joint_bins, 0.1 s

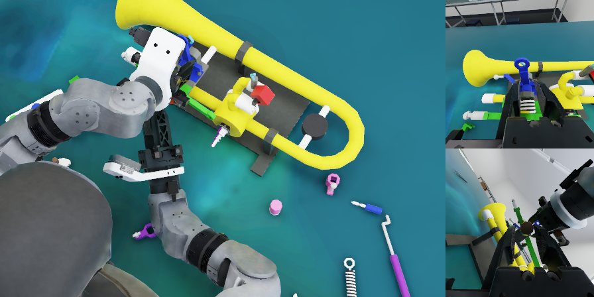R joints -48 -14 82 16 -12 20 -61, 311 76 134, 78 50 37, -7 -52 85, 29. L joints -56 32 -28 -9 -84 50 64, 398 59 163, 86 -8 -50, -12 -99 -4, 23. Camera 6 -175 949, 33 14 -93, 40 -92 0

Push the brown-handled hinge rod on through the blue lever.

128 129 128 131 127 124 126 91 129 128 129 125 124 129 133 71
